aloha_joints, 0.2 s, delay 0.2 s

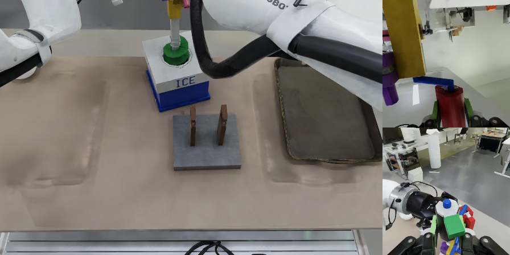R joints 1 -3 33 -99 24 165 -23, 607 13 558, 71 61 -35, 65 -76 0, 30. L joints -29 15 15 -90 -101 121 -73, 694 32 463, 31 -95 -1, 95 31 1, 37. Camera -13 -7 858, 51 -2 -86, -1 -100 2
[-0.508, 0.258, 0.264, -1.571, -1.765, 2.106, -1.265, 0.43, 0.024, -0.050, 0.581, -1.727, 0.420, 2.886, -0.406, 0.36]

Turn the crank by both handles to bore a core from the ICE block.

[-0.544, 0.276, 0.241, -1.551, -1.784, 2.162, -1.256, 0.00, 0.039, 0.035, 0.610, -1.662, 0.190, 2.912, -0.210, 0.00]
